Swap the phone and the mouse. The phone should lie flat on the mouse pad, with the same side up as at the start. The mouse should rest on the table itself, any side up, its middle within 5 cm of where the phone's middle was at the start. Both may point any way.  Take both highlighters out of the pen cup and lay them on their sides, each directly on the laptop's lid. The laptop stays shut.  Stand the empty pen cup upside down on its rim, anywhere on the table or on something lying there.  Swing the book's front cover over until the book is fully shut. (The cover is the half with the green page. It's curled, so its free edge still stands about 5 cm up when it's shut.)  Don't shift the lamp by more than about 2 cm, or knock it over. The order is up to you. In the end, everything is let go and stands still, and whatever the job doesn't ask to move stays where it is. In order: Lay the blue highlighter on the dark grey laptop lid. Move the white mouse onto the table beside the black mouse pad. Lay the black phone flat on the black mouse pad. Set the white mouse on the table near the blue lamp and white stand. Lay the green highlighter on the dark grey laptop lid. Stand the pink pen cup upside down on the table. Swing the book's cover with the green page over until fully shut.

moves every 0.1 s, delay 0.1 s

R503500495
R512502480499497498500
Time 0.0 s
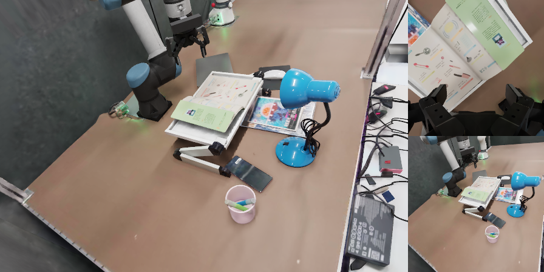C547 R472601433499600499406499467085

R525505457498494495500
R540511429496490492500
R552518401494486490500
R560527374492483488500
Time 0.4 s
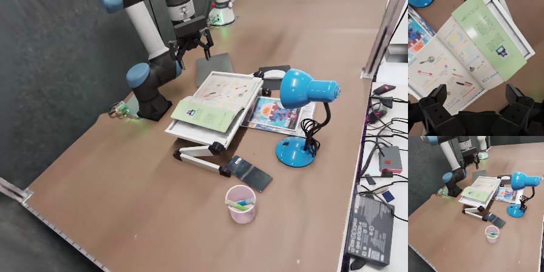C547 R477602424503600498407502463085

R548523396493486491500
R548532381491484490500
R545541368489482490500
R534535393491485492500
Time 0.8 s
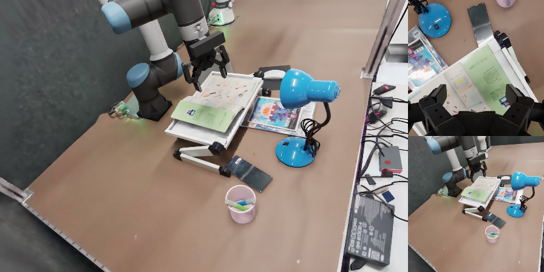C547 R490608397512599492413507451085

R532545379488483491500
R526555372486482491500
R519546398489486493500
R514554392487485494500
